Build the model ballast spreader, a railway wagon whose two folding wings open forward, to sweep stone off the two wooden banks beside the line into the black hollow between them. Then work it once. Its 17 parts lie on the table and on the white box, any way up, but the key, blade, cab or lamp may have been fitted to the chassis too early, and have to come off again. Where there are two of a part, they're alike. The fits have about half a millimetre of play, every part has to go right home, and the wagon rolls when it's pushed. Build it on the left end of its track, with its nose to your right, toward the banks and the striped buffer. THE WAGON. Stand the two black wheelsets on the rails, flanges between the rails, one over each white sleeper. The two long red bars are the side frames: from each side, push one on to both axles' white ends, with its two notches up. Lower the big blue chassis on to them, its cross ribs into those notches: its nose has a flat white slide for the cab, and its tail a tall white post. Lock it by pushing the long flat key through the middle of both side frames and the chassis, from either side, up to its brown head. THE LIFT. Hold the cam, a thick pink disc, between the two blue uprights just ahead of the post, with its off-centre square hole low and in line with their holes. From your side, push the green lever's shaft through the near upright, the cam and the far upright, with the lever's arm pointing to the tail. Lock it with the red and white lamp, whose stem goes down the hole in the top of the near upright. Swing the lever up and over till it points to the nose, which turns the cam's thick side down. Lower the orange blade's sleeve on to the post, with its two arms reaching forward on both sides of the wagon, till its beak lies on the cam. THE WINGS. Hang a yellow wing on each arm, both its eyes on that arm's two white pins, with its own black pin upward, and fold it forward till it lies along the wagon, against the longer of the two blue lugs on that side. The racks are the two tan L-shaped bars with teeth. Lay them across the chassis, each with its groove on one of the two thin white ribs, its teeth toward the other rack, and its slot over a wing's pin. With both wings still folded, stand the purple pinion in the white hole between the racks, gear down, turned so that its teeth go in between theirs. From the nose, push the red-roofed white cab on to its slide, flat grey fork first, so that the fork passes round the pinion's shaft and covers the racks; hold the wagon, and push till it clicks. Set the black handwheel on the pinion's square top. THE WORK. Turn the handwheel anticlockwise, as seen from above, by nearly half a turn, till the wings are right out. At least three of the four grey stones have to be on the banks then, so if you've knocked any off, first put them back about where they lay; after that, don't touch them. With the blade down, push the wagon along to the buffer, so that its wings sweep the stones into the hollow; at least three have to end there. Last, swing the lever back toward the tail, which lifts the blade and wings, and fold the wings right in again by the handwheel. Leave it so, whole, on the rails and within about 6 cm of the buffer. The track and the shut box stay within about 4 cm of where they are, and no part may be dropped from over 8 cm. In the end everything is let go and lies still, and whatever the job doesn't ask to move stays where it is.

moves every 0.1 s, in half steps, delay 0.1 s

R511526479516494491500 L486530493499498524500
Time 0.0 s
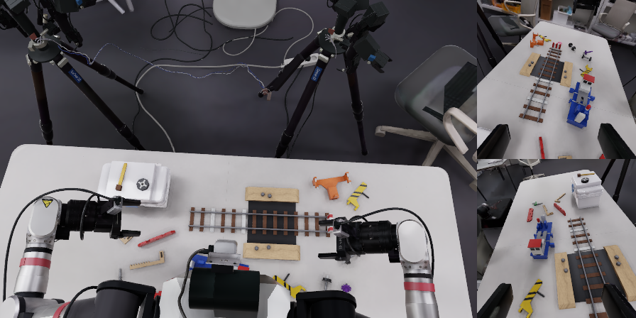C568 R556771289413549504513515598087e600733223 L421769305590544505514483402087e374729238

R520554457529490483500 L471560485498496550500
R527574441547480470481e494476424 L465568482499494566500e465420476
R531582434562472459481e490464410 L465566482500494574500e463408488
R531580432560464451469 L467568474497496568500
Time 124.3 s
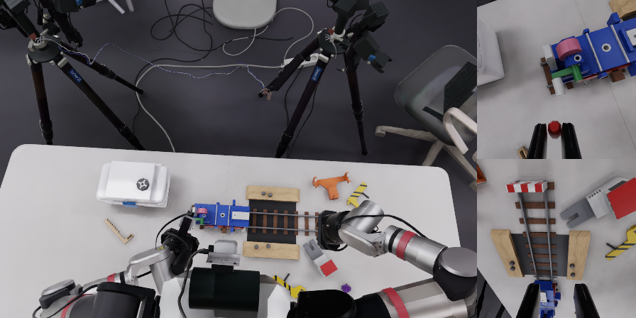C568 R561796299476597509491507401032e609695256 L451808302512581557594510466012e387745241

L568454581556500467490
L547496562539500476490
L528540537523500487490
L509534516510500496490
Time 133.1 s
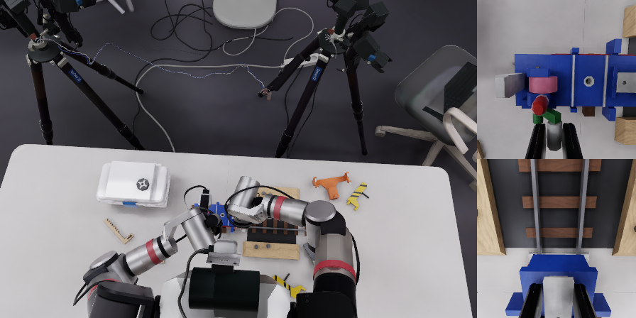C568 R499826319500600500493500400028e550734292 L467814310501597526600500494014e411756262

L514518499
L510520498
L508520498
L506518500
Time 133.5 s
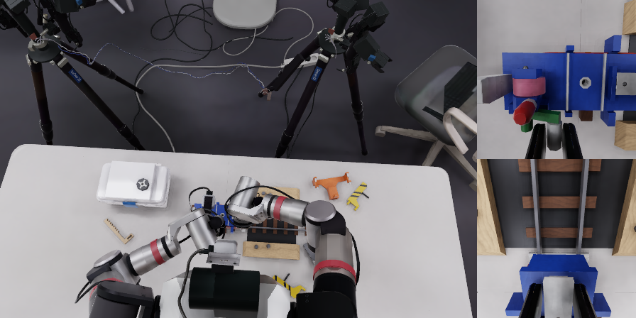C568 R499826319500600500493500400028e550734292 L469818310501596526600501494014e413757262

L504514498
L502506498
R500500500500500500490
R500500500500500500504
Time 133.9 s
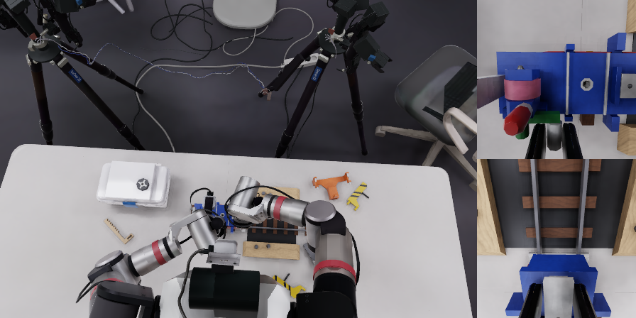C568 R499826319500600500493500400028e550734292 L470820310501596526600501494014e413757262

hold
R500500500500500500514 L502502498500502500514
R500500500500500500515 L502502498500500500510
R500500500498500500510 L500500500498500500505
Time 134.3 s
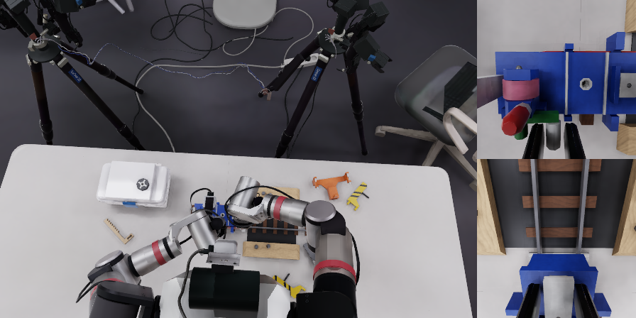C568 R499826319500600500493500400036e550734292 L470821310501596526600500494021e413757262

hold
hold
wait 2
R500488500 L500488498
R500476500 L500476494
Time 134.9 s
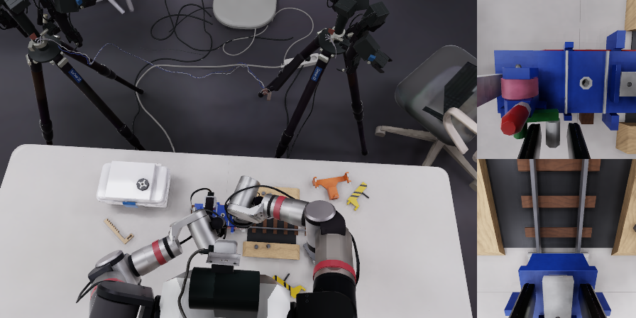C568 R499826319500600499493499400041e550733292 L470820310501597525600501493024e413757262

R500458502 L502460490
R502448502 L499450488
R539466510504508500500 L500468494
R575490516504518502500 L500492500
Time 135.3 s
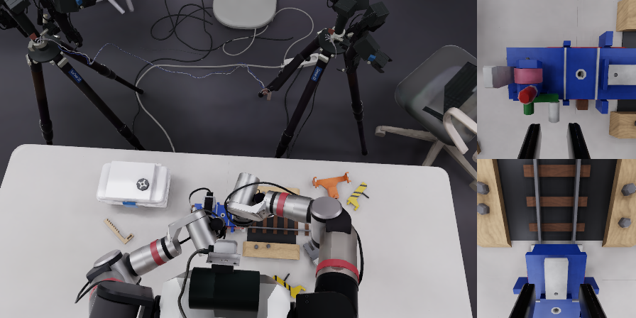C568 R500818319500600500492500400041e554730293 L470813308501597525600501493024e412757263

R607500519506532502500
R619498520508544502500
R625498522508552504495
R623496522510556505495 Le493494510
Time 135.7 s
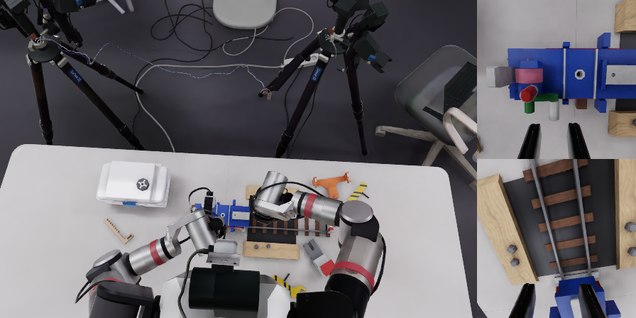C568 R522817323499600505466504406041e572727289 L470812308501597526600501493024e412756263

R625496522510558507493 Le491492512
R625498522510560509500
R625498522510562509495
R625498520510562509500
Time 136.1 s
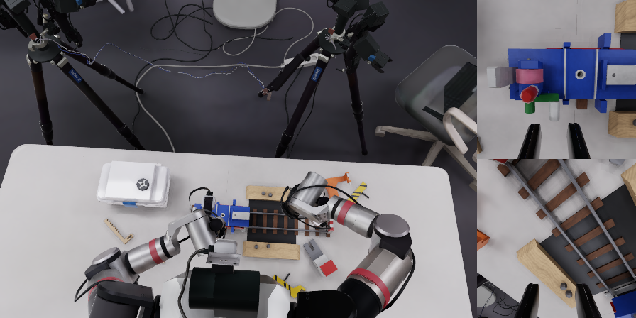C568 R548816328497599514429508430033e588723279 L470812308501597526600501493024e411756264

R627500522511558511500e547492448
R627500522509556512500e540494450
R627506522507550512500
R625508526507542512500
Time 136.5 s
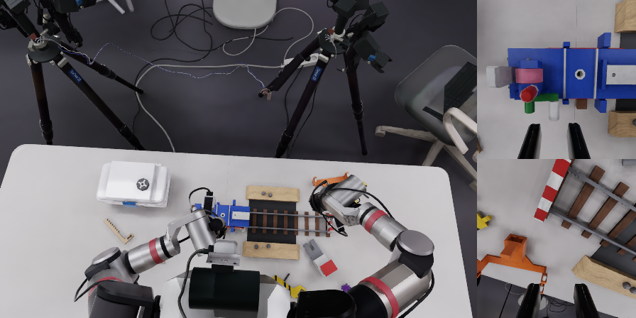C568 R573816333496597522406504466032e597721270 L470812308501597525600501494024e411755264

R585536524504528506500 Le493492510
R543562524504518504500 Le493492512
R507544512500508504500
R504512502
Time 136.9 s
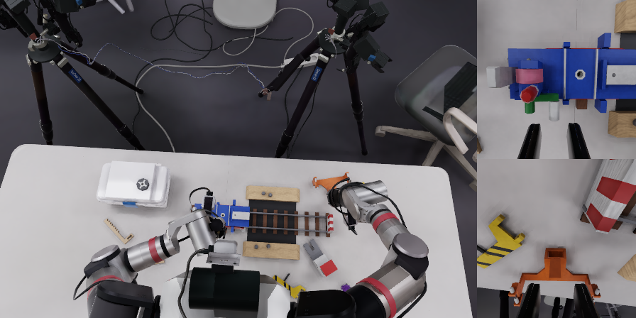C568 R588824338496597526401500483032e595726269 L470812308501597526600501493024e411755266

hold
hold
hold
hold
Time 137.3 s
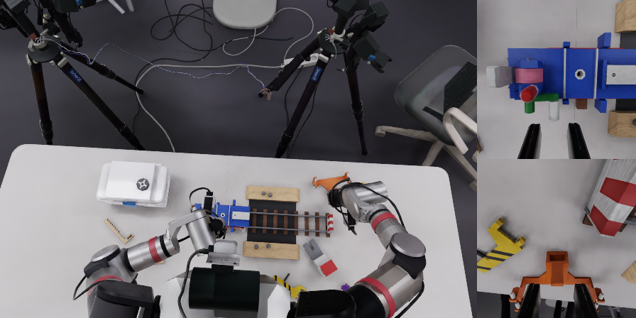C568 R588825338496597525401500484031e594727270 L470812308501597525600501494024e411755266

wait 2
R498516506
R498532510
R496532508
R498524508
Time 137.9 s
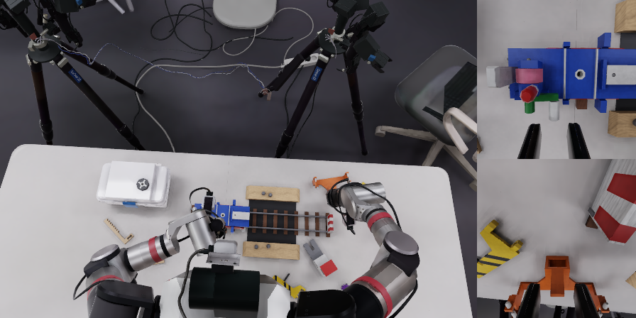C568 R588829339496597525401500484031e591730271 L470812308501597525600501494024e410755266

R500514506
R500508504
R500502502502500500469
R498500502502500500469
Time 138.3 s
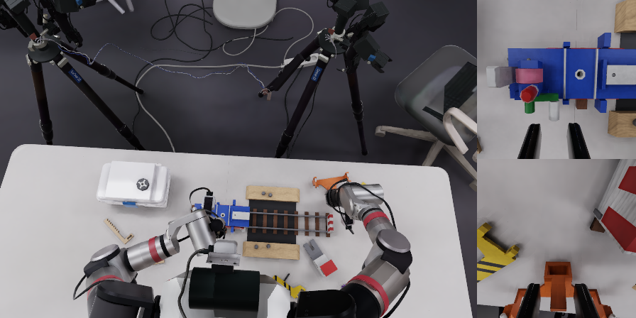C568 R588832340496597526401500484024e588732273 L470812308501597525600501494024e410755266

R500500500500500500483
R504500498500500500486
R502500498500500500486
R502500498500500500486
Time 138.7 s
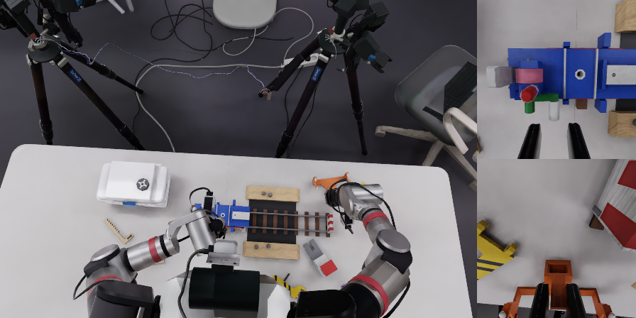C568 R588832340496596526401500484015e588732272 L470812308501597525600501494024e410754266

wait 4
R500490500 L472476509498480490500
R500478500 L443454517493462478500
R500466500 L425436526486436469508
R500458498 L423426530480418461508
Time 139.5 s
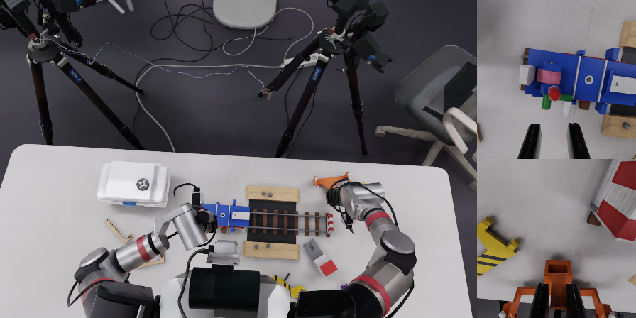C568 R588829340495596526401499485015e591730271 L463806310507597522598489514025e404753264

R461458490498510510490 L457418530474412461513e474486497
R423464482497520520490 L493412524468410464509e497488522
R391462473492532534490 L535414522466414466510
R382454472486542545490 L563422517464416466506
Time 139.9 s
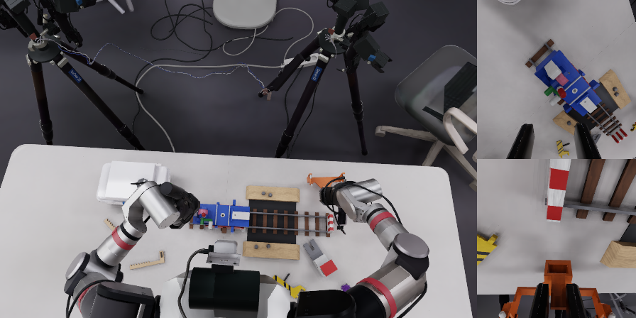C568 R577821337487596525401488497015e596725269 L457789314524597511562477575040e401751264

R376450472479550553490 L587430512458420470500e561504553
R376450472473556557490 L599432511457422472500e551488566
R376450472465558558490 L579492508471452483500
R374450470457558560490e491532484 L556550501486480493500
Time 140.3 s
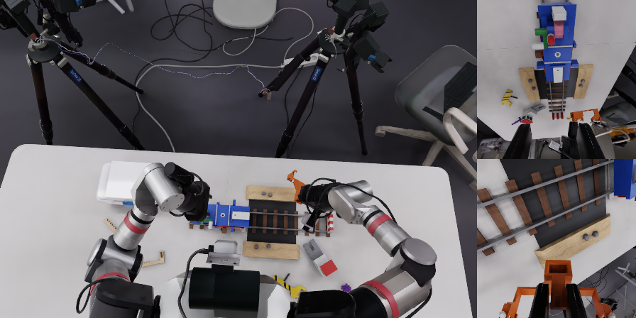C568 R551810331459589519420455539015e598725266 L474776317540592502507495600044e412751273

R370450470449554561490e481540489 L526544495492490498500e492498498
R372450470445550559490 L508514496e471482511
R374450472441544553490 L496502502
R374452470438538551490
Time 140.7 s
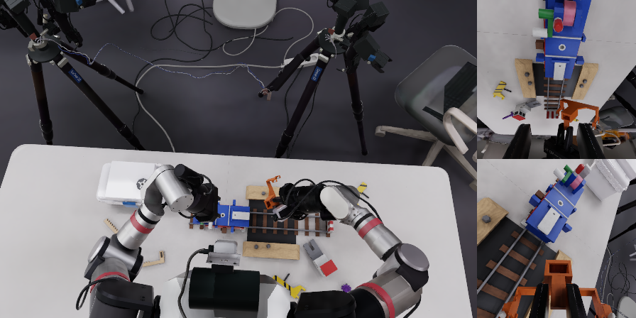C568 R524800325430570510467455583015e594732264 L479782317542591500500500600044e412751274

R374450470442530543490 Le477482513
R374450472446524537490 Le471476517
R385454474457516530490
R401460475469510522490e462530508
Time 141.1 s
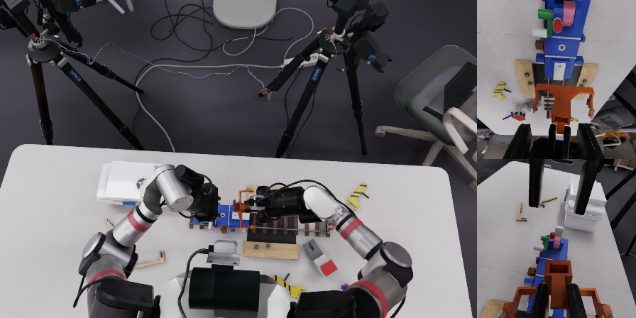C568 R499790319413549503497489599015e588738266 L479782317542591500500500600044e409748276

R445478485485504511490
R482490497 Le483484511
Le483484511
hold
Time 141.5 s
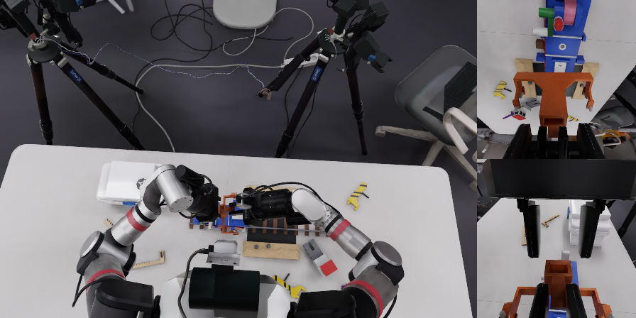C568 R489786316409542501500499600015e584742267 L480782317542591500500500600044e408747276

hold
hold
L508518498
L516536497498502500500
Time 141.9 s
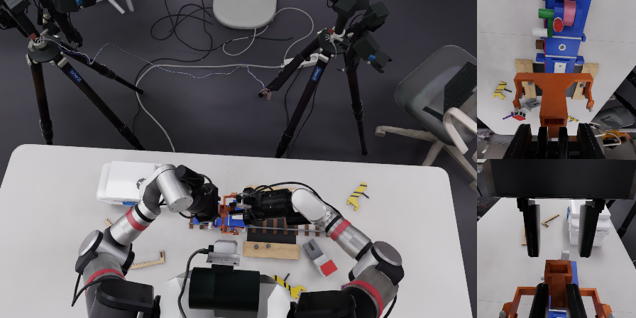C568 R489786316409542501500499600015e584742267 L480783317542591500500500600044e407747276

L516536495
L514528497
L508518498e496496502
L504510498e492492504
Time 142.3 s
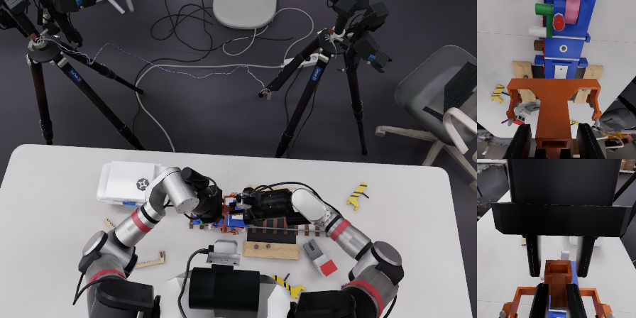C568 R489786316409542501500499600015e584742267 L483789317542591499501501600044e409748276

L500504500500500502460
L500502500500500500460
L500500500500500500470
L500500500500500500469
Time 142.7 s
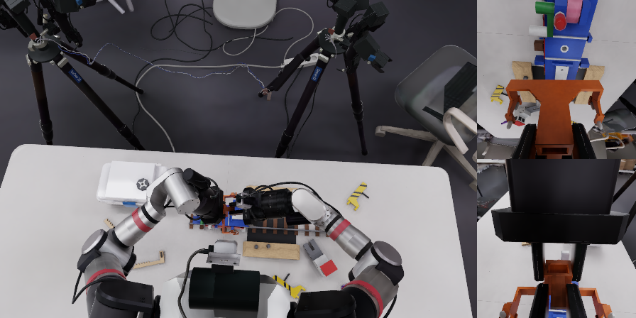C568 R489786316409542501500499600015e584742267 L483790317542591499501501600032e408748276

L500500498500500500469
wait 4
R500500500500500500514
R500500500500500500512
R500500500500500500510
hold
hold
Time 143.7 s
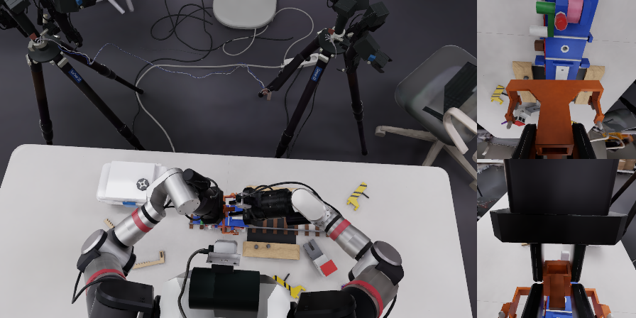C568 R489786316409542501500499600025e584741267 L483790316542591499501501600032e408747277

hold
R518494499
R534486498
R550480500 L496458502
R556476499 L492416502
R576496494502500490500 L492380508504502502490
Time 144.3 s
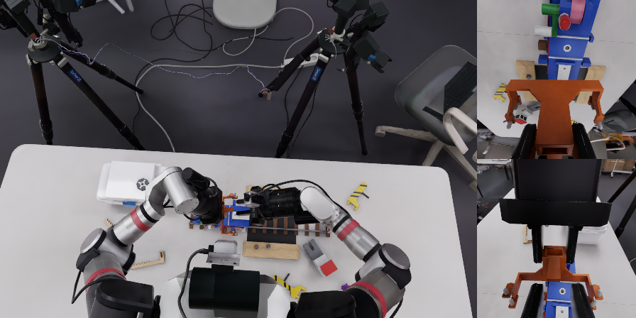C568 R496782316409542501500499600025e589738265 L482784316541591498501502600032e407745279

R591516487501502480500 L488370507504502504490e483424567
R615528482502504464500 L480364509504502504490e473406569
R629532480502504454500 L470366509504502506490
R633534469501504448500 L442386505504502506490
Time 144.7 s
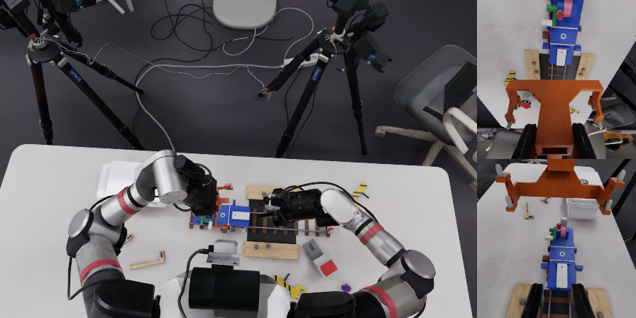C568 R517785314419559503502497600025e599728260 L478758316538592498501502600032e403731289

R630536459501504444500 L414406502502502506490e430412501
R628532452501504446500e538424462 L388448504502502506490e398418467
R627530446502504450500e532430456 L370480506504502506490
R612526448502504464500 L443538519500500506490
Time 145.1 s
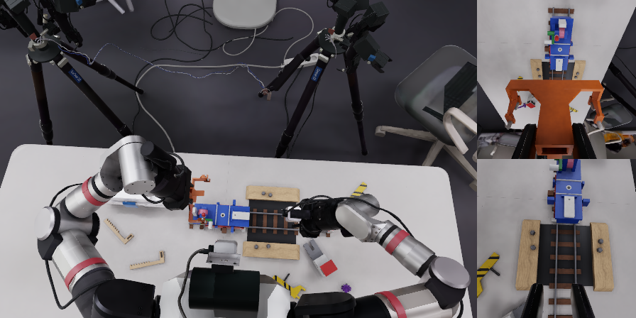C568 R545792306448585507505494600025e608711253 L459742316534594499504500600032e391717290

R596524453501502474500 L522576535500498506490e513502511
R553516469499500486500 L535610522498502504490e512512507
R513504487 L505628512498502508490
R500500496 L492638500496502506490
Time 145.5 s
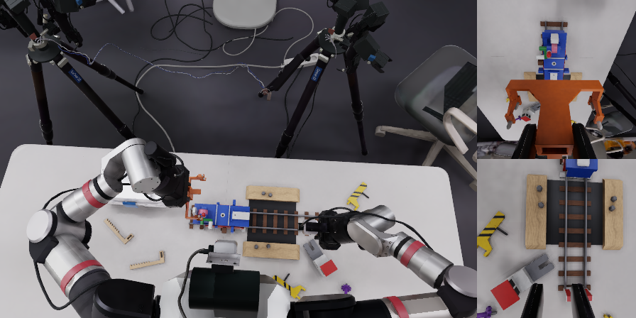C568 R560796299462592509505493600025e611702248 L458759322530595500504499600032e388718286

L494636498498502504490
L492636496498502504490
L492636496498502504490
L494622496
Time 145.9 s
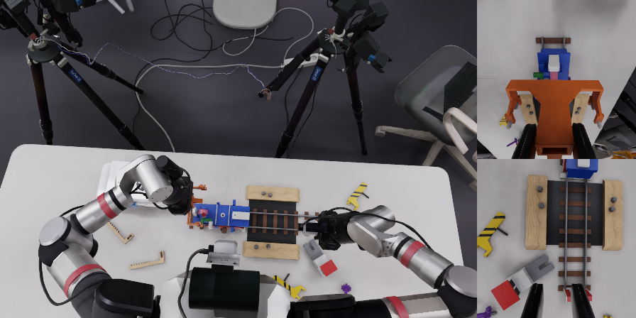C568 R560796299462592509505493600025e611702248 L456788323527596499506499600032e390728281

L498608496
L500560498
L500518496
hold
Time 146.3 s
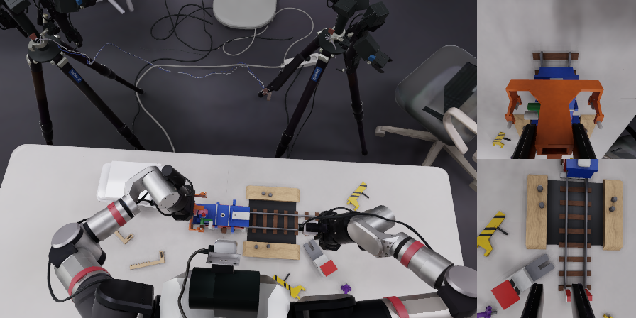C568 R560796299462592509505493600025e611702248 L455805322526597498506500600032e393735278

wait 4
L504500502
L504502502500500502490
L502502502
hold
L500510500
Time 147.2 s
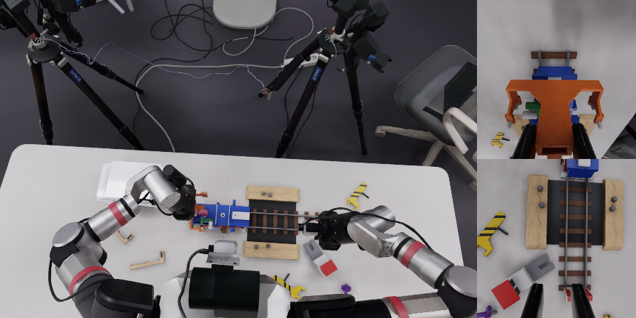C568 R560796299462592509505493600025e611702248 L456805322525597499506500600032e394736278

L500518500
L500522498
L500522498
L500524498
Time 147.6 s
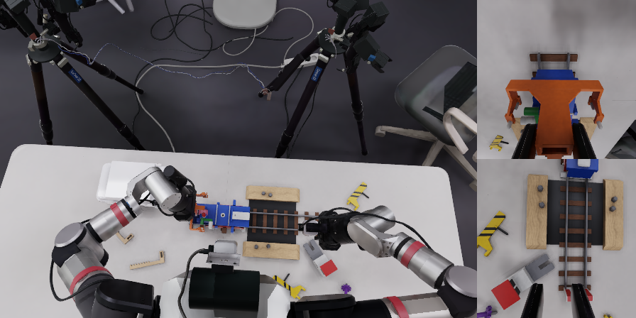C568 R560796299462592509505493600025e611702248 L456808322525597499506500600032e394737278

L500522498
L500522498
L500522498
L500522498
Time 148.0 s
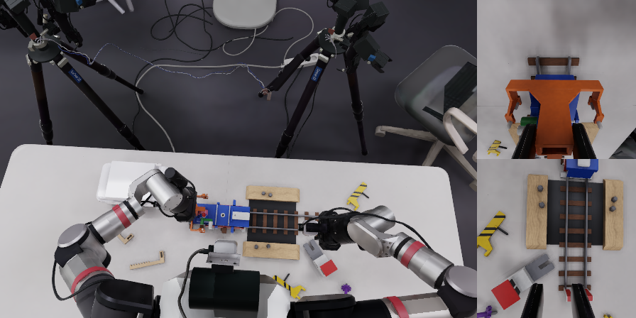C568 R560796299462592509505493600025e611702248 L456812323525597499506500600032e396738278

L500522498
L500522498
L500522498
L500518498
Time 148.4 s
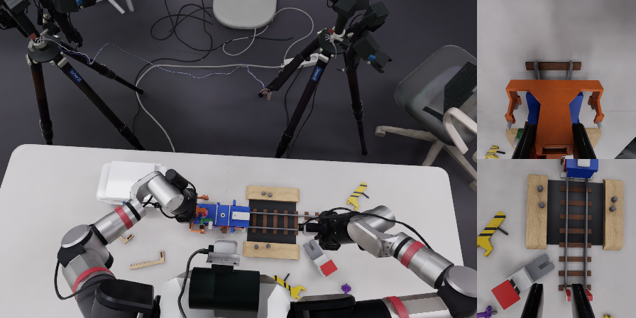C568 R560796299462592509505493600025e611702248 L456816323525597499506500600032e397740277

L500516498
L502510498
L500504498
hold
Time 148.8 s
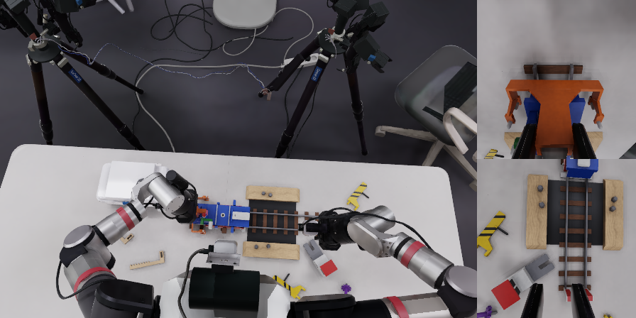C568 R560796299462592509505493600025e611702248 L456819323525597499506500600032e398741277

hold
R488520467496508494505 L500502498500500500517
R479542433490516491505 L500502498500500500517
R469558403483528483520 L498490498498500500515
R467564394481538477518 L494478500
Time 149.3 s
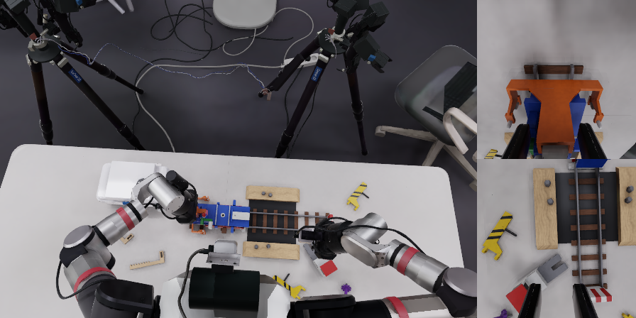C568 R558802290469595507514497599033e611705246 L456819322525597498506500600047e397740277

R460570384481546471527 L488460505
R460572382482550469519e465624448 L486450505
R458572390487544473510e453624434 L492468504
R461574392489540477500 L498490502
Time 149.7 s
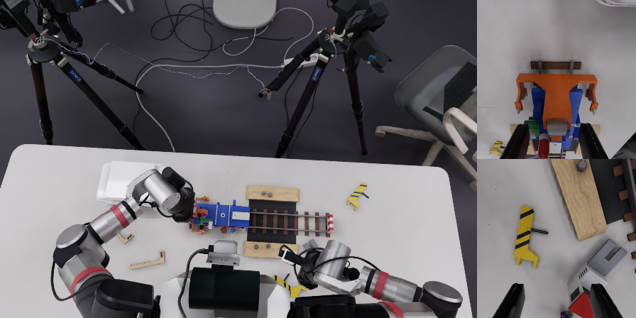C568 R551816267492600502546502589063e606724239 L454812322525597498506501600048e395738277

R476582429493528484500
R490588462496516490500
R500552490500508494500
R498514494
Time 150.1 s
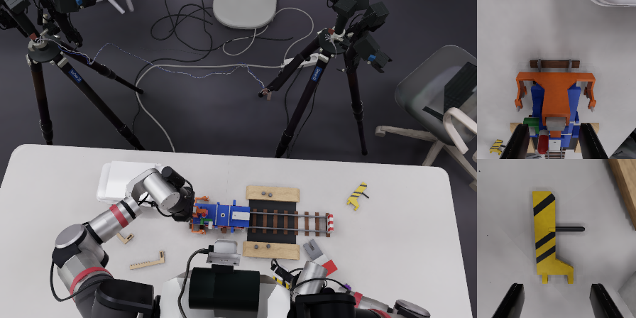C568 R548832255502600498561500579064e597740230 L454811322525597498506501600048e394737277

hold
hold
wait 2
R500518500
R502536498
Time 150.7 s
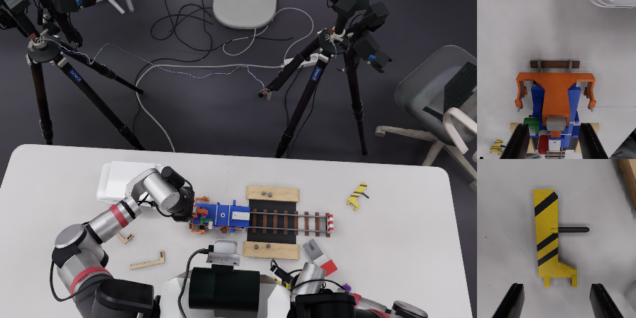C568 R547834254503600498562500579064e596741229 L454811322525597498506501600048e394737277

R500534498
R500526500
R500516502
R500508500
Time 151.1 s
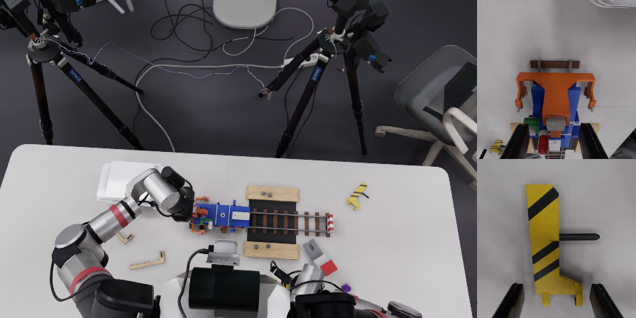C568 R548840254503600498562500578064e594743229 L454811322525597498506501600048e394737277

R498504500500498500460
R498502502500498500460
R500500502500500500460
R500500502500500500460
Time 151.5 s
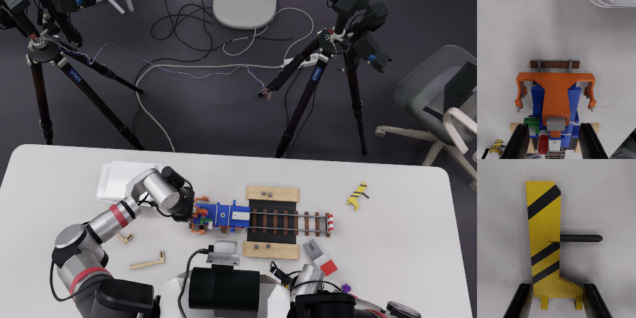C568 R548840254503600498562500579049e593744229 L454811322525597498506501600048e394737277

R500500502500500500460
R500500502500500500460
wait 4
R500490500 L513480519528516503500
R500480500 L526458537556532505500
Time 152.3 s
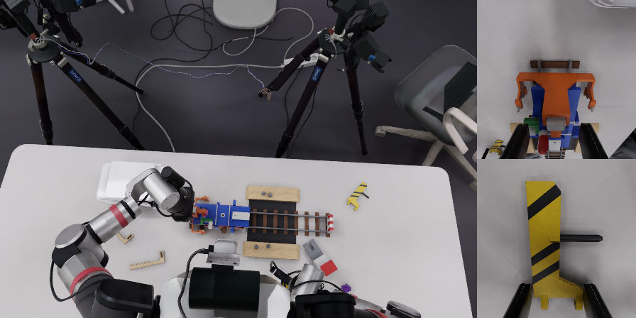C568 R548840254503600498562500579049e593743229 L454810323524597502508496600048e394737277

R500464500 L540454536566544505500
R502456496 L542460534570550505500
R490466533502482508490 L547458526568554507492
R479478569507466516490 L551456519567558509492
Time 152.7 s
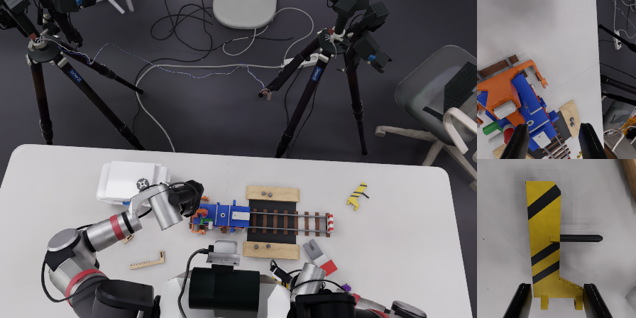C568 R547833255502600498559501581049e596741231 L462800332528587541540451578046e390736273

R471478602517444527490 L557456511565564509489
R468476612522424533490 L556460503565564509493
R471476608530420531490 L560466495563568511490
R473476599536420530490 L559472485559570513493
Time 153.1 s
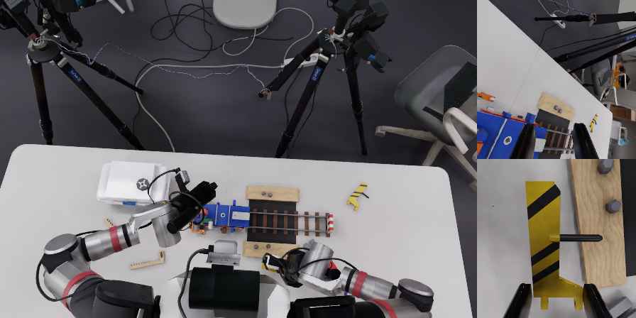C568 R539828276479598507516496599049e600735244 L474791335548563561568429519034e387735270

R472478589541422528490 L557478479557572515490
R474480583543430526490e502470548 L557482471555572515493
R486488549527458515490e499484528 L531492482530540508500
R482486549531462514490 L527500479529544511495
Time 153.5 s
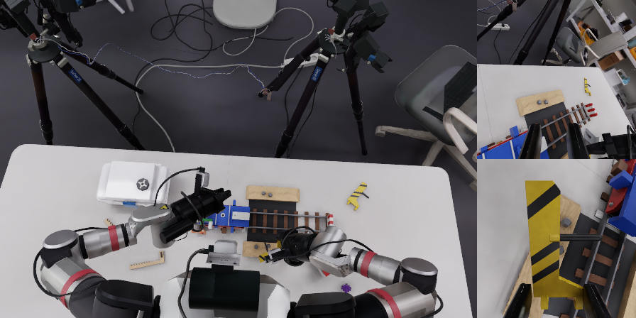C568 R533824293454588516468467589049e601727255 L486786331572545553568441458023e386733273

R484488541529468511490 L519500481522534509495
R487490525518476507490 L525500477527544511500
R485492523518474509490 L521500481520534507500
R494492532520480505490 L504500500508510502500
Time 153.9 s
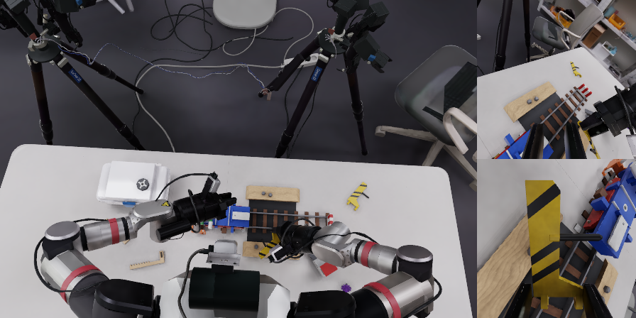C568 R529821301443580519453449572049e600725261 L491785326583542538555455429019e387729277

R478484539530476506490e495528480 L513508477520534509500
R466476538533474510490e494540466 L515508477518534509500
R456470538535470512490 L519510473525544511500
R464474534531474510490 L513508477518534507500
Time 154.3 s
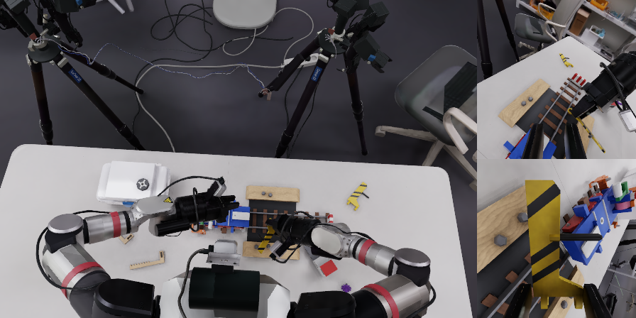C568 R524817309434571524443432546049e598729259 L494786322587542524540468414019e389726282

R451466530529480511490 L513516471521546511500
R437458527530478508490 L516528451531570518500
R457472514518486505490 L509538447535580522500
R488490503504496502490 L501544448531580522500
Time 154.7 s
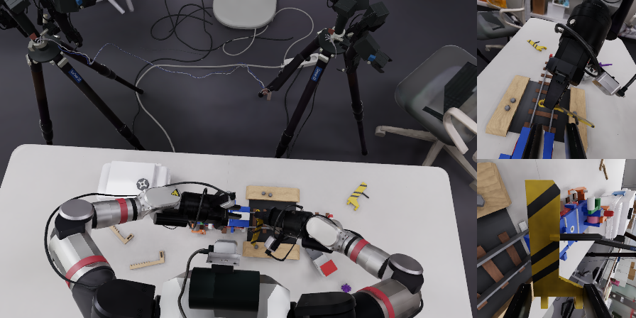C568 R513810316426561527442421521049e595736257 L496791313587550496502488401019e396722291

L512550461521556517500
L529552471513534511500
L519532481504516506500
L506508496
